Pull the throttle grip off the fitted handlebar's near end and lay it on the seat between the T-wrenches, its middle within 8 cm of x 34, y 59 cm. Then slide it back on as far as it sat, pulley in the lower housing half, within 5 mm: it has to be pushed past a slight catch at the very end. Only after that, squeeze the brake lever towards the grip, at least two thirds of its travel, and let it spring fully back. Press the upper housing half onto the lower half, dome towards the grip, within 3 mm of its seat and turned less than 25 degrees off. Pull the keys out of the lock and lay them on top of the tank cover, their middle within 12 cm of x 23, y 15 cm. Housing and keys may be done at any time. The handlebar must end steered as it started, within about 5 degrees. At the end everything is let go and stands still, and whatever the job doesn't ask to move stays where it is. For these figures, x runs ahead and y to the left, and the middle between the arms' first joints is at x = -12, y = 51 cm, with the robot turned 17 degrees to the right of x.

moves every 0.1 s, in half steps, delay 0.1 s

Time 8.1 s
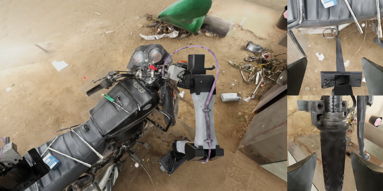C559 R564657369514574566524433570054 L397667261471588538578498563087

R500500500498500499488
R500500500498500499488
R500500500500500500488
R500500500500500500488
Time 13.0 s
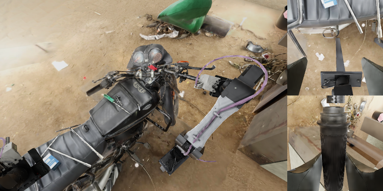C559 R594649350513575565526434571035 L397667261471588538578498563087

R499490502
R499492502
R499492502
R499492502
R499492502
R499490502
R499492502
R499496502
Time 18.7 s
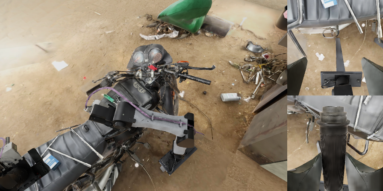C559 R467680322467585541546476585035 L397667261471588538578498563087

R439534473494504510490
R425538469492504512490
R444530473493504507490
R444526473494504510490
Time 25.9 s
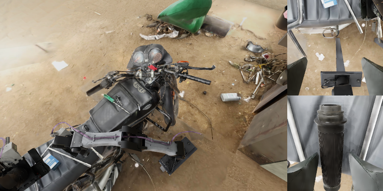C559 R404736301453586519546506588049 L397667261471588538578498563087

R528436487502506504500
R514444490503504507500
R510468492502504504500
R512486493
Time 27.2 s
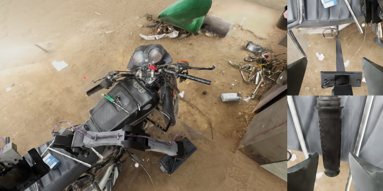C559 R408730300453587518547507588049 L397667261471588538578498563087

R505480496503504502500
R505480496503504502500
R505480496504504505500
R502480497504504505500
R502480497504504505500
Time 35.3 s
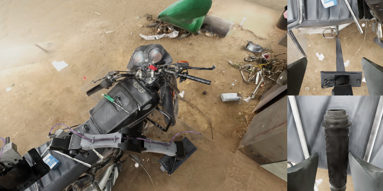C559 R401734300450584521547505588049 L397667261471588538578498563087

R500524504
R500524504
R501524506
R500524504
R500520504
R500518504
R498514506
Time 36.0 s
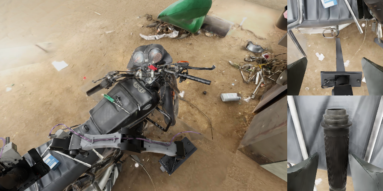C559 R401735300451585521546505589049 L397667261471588538578498563087

R498512506
R498512506
R498512506
R500512504
R498512506
R498512506
R498510503
R498508503
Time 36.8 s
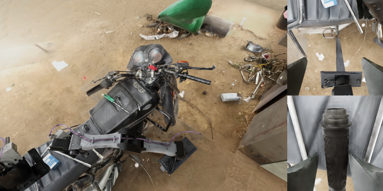C559 R401736300451585521546504589049 L397667261471588538578498563087

R497506505
R497506505
R497506505
R497506505
R497506505
R497506505
R497504505
R497504505
R498504506
R500506504
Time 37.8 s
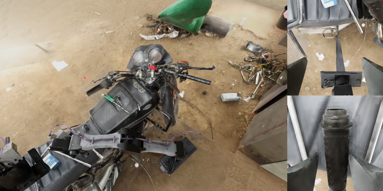C559 R401736300451585521546504589049 L397667261471588538578498563087

R500506504
R500506504
R500506504
R500506504
R500506504
R500506504
R500506504
R500504504
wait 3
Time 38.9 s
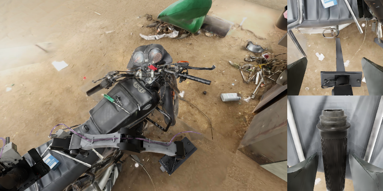C559 R401737301452585522546504589049 L397667261471588538578498563087

hold
R499496497499500502460
R499494497499500502460
R500496496498500499466
R502496497498500499465
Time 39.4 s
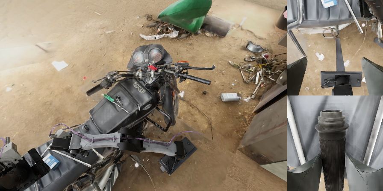C559 R401737301451585522546504589036 L397667261471588538578498563087

R500494496497500501465
R500494496
R497472498501500506490
R493448500503500509490
R489426502507500514490
R485402505510500518490
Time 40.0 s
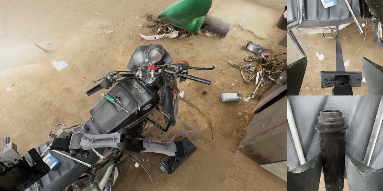C559 R401737301452585522546503589036 L397667261471588538578498563087

R504372505510502521490
R526344505509502523490
R528358504507502519490
R551354502504502517490
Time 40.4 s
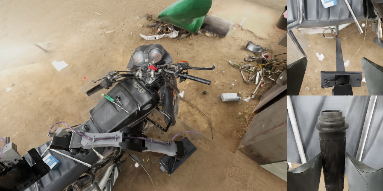C559 R402728302449582524546502589036 L397667261471588538578498563087

R583366501502504511490
R611374505501504506490
R618366509501506506490
R608378513505506503490
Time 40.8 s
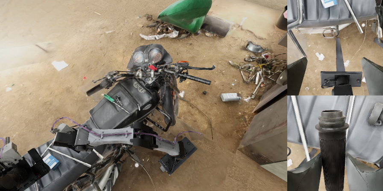C559 R414714302448582525546502589036 L397667261471588538578498563087

R597400522506506502490
R591424528508506498490
R573448523507504497490
R572448525508504495490
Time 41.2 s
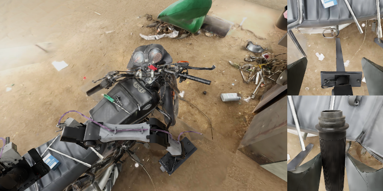C559 R428701305450582527548500588036 L397667261471588538578498563087

R583444527512504493490
R595438533513504491490
R573438528511504498490
R573438528512502500490
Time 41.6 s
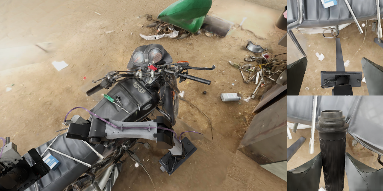C559 R438698308457585530549494587036 L397667261471588538578498563087

R581444529512502496490
R597444534513502491490
R577448528512504496490
R577448528512504496490
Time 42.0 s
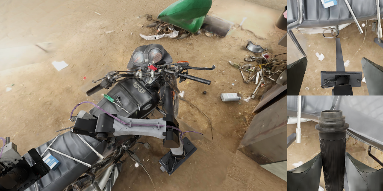C559 R448692312461586534549488587036 L397667261471588538578498563087

R584452528513502491490
R597450534514502490490
R575454527512502496490
R578454526514502497490
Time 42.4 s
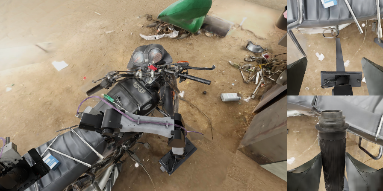C559 R458687316467587538548482585036 L397667261471588538578498563087

R587456527514502493490
R601454532515502488490
R578458526513502494490
R578458526513502494490
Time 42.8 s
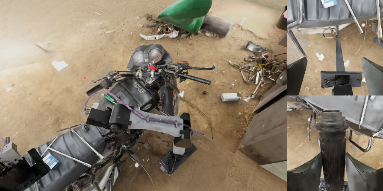C559 R468682320471586541548475584036 L397667261471588538578498563087

R587460527514502490490
R600458533514502485490
R579462525513502491490
R579460525513502494490
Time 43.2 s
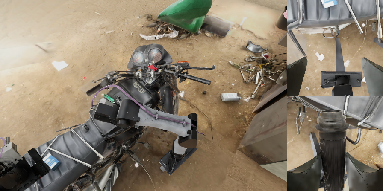C559 R479678324478587545547469583036 L397667261471588538578498563087

R585458526514502493490
R598452532516502489490
R579460525514500493490
R578460524516500494490
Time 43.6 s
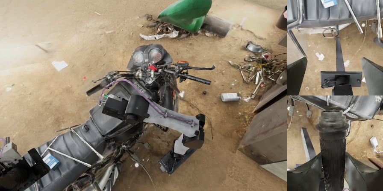C559 R489673328483586549546463581036 L397667261471588538578498563087

R585458526515500491490
R599454531516500489490
R580460523516500494490
R580460520518498495490
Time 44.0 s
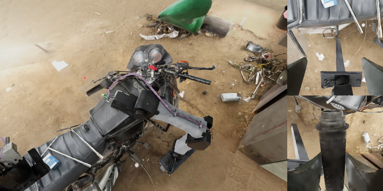C559 R499668333488584552544457579036 L397667261471588538578498563087

R587460523517498492490
R601458527519498489490
R582468520516498489490
R582470517516496486490
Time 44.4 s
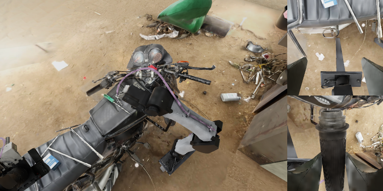C559 R509663337488581558544452576036 L397667261471588538578498563087

R587472520514498483490
R601468524515498481490
R581472514512498484490
R583472508514496483490
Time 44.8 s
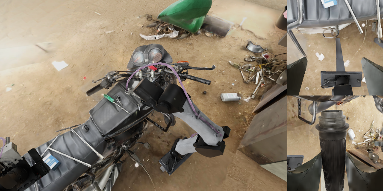C559 R520658342493578562542446573036 L397667261471588538578498563087

R587472509510498480490
R601470510511500479490
R579474503509498482490
R576474497506496483490
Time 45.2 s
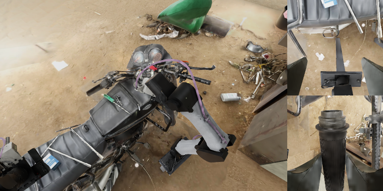C559 R532655345501575566539439569036 L397667261471588538578498563087

R581476495504496483490
R594472494502496482490
R570474488503492488490
R564474482504488491490
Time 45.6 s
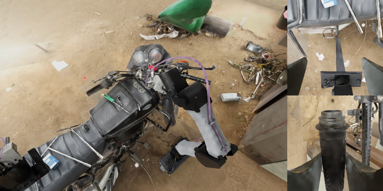C559 R545652347510575565536436568036 L397667261471588538578498563087

R570478481504488491490
R582476479506488490490
R555482478505484492490
R547488475502478489490
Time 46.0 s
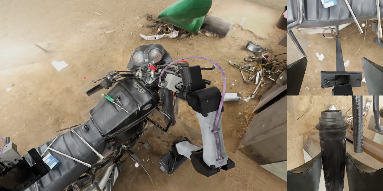C559 R559649346515574566536434566036 L397667261471588538578498563087

R552494479499478490490
R563494479499480490490
R531494484503474492490
R525492495504468493490
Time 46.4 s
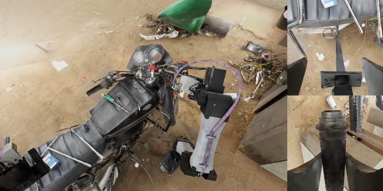C559 R574648342520574564535434566036 L397667261471588538578498563087

R534490498506470494490
R548488500505474492490
R541488517507470493490
R532486528509472494490
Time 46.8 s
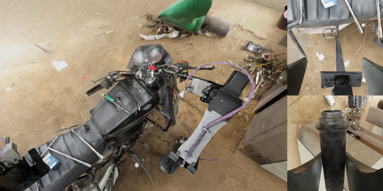C559 R586648340520575563532434568036 L397667261471588538578498563087

R521486530508476495490
R512486529509480497490
R506486528509486497490
R504486524509490497490
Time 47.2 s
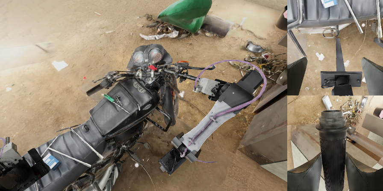C559 R593649345516575565527434570036 L397667261471588538578498563087

R501486520508492498490
R497486515508494498490
R489486514508494498490
R478488512507494497490
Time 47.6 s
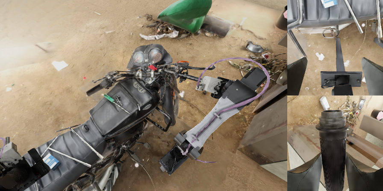C559 R597649348515574566525433570036 L397667261471588538578498563087

R474492512506496499490
R471496512
R473498504
R477502495
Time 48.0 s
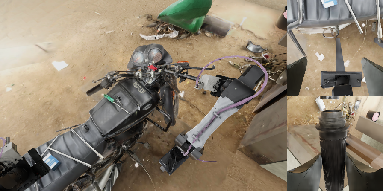C559 R596648351515572567522431569036 L397667261471588538578498563087

R479502491
R481502493
R479502491
R478500493
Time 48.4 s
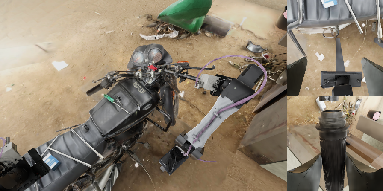C559 R596648351516573567523432569036 L397667261471588538578498563087

R478500493
R478500493
R478500493
R478500493
R478500493
R478500493
R483498494
R489498495
R496500500
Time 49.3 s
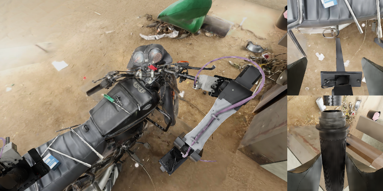C559 R593648350515572568523431569036 L397667261471588538578498563087

hold
hold
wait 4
R493504507
R489506510500500500490
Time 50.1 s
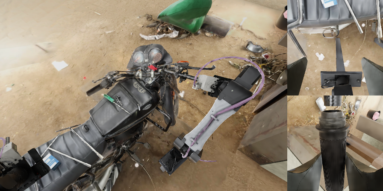C559 R593648350515572568523431568036 L397667261471588538578498563087

R489506510
R491504503499508497490
R493502500499510497490
R494502498499512497490
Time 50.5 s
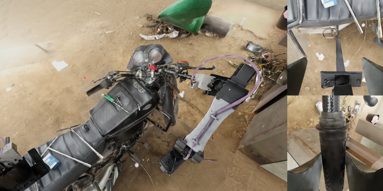C559 R590649354513572568522431569036 L397667261471588538578498563087

R499500494499510497490
R504500493499510497490
R506498490499508497490
R505496492500506496490
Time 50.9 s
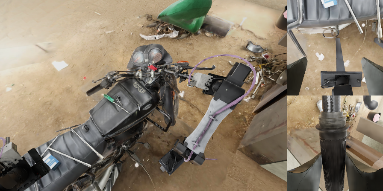C559 R589650354515572568524431568036 L397667261471588538578498563087

R505496492500504496490
R505496492
R506496494
R506496494
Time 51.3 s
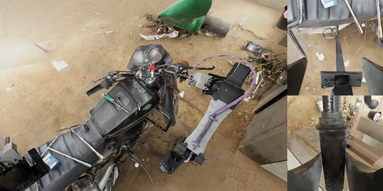C559 R589650354515572568524431568036 L397667261471588538578498563087

R506496494
R506496494
R506496494
R504496493
R503496495
R502498497
hold
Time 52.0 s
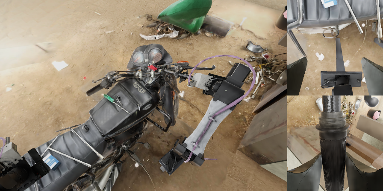C559 R589650353517572568524431568036 L397667261471588538578498563087

hold
R496500502
R491502506
R486504507501500503490
R486506507
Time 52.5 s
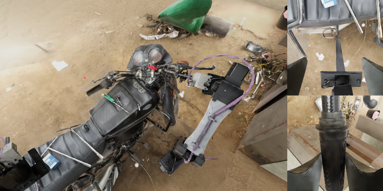C559 R588650354517572568523430568036 L397667261471588538578498563087

R483506508501500503490
R482506510501498503490
R479506510
R481506511500498504490
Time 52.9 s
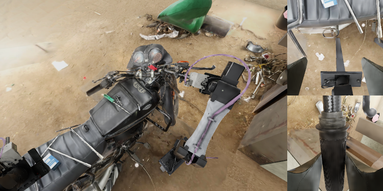C559 R585651356515572568523431568036 L397667261471588538578498563087

R477508514
R476508515
R469512518500500504490
R470512517
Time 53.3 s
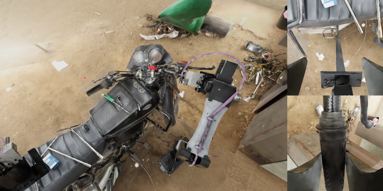C559 R581652359512572568522431569036 L397667261471588538578498563087

R465514518
R460516522
R456516524498504503490
R456518524498506503490
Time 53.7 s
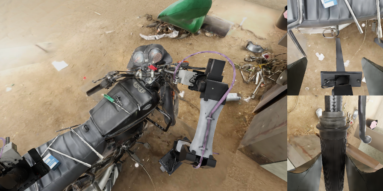C559 R574654363511572569521431569036 L397667261471588538577498563087

R457520527497504505490
R449522531497502505490
R446524532495498508490
R444526531495494511490
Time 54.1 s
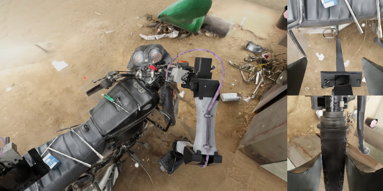C559 R567656367513572568521431569036 L397667261471588538577498563087

R441528529495488516490
R431530529493482519490
R431530529493480519490
R437528524493480519490
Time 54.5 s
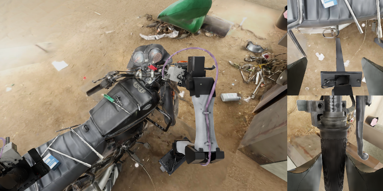C559 R564657369515572568522430568036 L397667261471588538577498563087

R437528524491478521490
R437528524493476522490
R437528524493476522490
R451522521494482517490
R460518517494488513490
R470514514496492509490
R470514514496492509490
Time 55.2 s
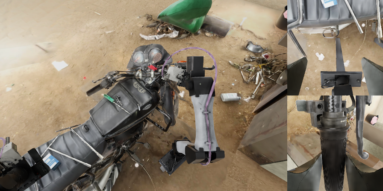C559 R564657369516572568522430568036 L397667261471588538577498563087

R475512513497494508490
R482510510497496505490
R487508509497498505490
R491506506498500503490
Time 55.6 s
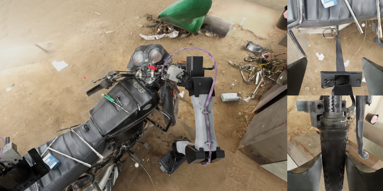C559 R564657369517572568522430568036 L397667261471588538577498563087

R497504505499502502490
R502502504498504499490
R500502504
R500504504
R500504504
R500504504
R500504504
R500504504
R500504504
R500502504
R500502504
R500502504
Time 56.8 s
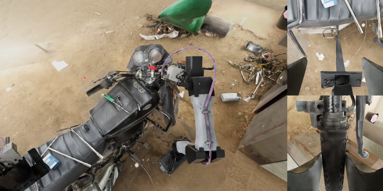C559 R564657369518572568522430568036 L397667261471588538577498563087

R498502503
R500502504
R500502504
R498502503
R498502503
R500502504
R500502504
R498502503
R498502503
R500502504
R500502504
R498502503
R498502503
R498502503
R498502503
R498502503499500502540
R500502504499500502540
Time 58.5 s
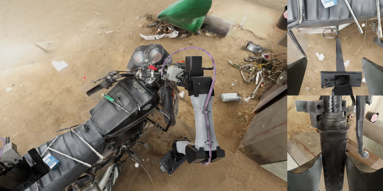C559 R564657369519572567523430568038 L397667261471588538577498563087

R498502503499500502540
R498494499503498499514
R500490496503498499511
R500490496
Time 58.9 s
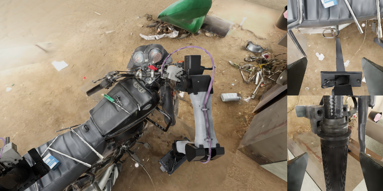C559 R564659370519573566524432569085 L397667261471588538577498563087

R500490496
R500490496
R500490496
R507492504493504496500
R511494512485510493500
R522496526487508494500
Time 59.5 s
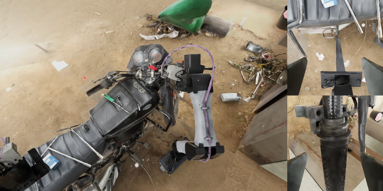C559 R564659371520575563525434570087 L397667261471588538577498563087

R531494534496506495500
R534496529
R535500527
R531508525502496497500
